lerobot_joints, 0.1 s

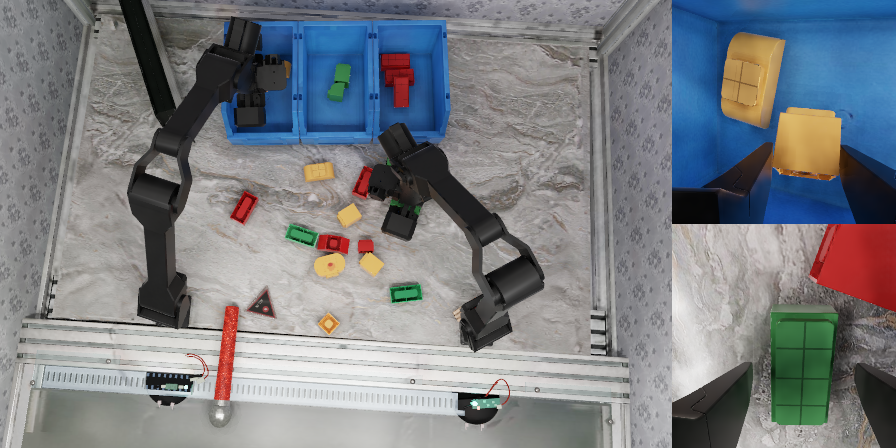R joints 31 99 62 -52 0 -41, 252 -156 30, 1 0 -100, 95 -30 1, 52. L joints -15 123 96 -40 1 71, 488 175 53, 37 -11 -92, -93 -9 -37, 30. Camera -53 -26 1223, 20 1 -98, 6 -100 0
{"right_j1.pos": 31.0, "right_j2.pos": 99.3, "right_j3.pos": 61.7, "right_j4.pos": -52.1, "right_j5.pos": -0.1, "right_j6.pos": -41.5, "right_grip.pos": 61, "left_j1.pos": -15.2, "left_j2.pos": 123.5, "left_j3.pos": 96.2, "left_j4.pos": -39.8, "left_j5.pos": 0.7, "left_j6.pos": 71.2, "left_grip.pos": 35}

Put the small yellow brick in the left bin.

{"right_j1.pos": 30.9, "right_j2.pos": 100.4, "right_j3.pos": 60.4, "right_j4.pos": -49.8, "right_j5.pos": 0.0, "right_j6.pos": -41.6, "right_grip.pos": 14, "left_j1.pos": -15.1, "left_j2.pos": 124.9, "left_j3.pos": 97.0, "left_j4.pos": -38.8, "left_j5.pos": 0.4, "left_j6.pos": 70.9, "left_grip.pos": 53}
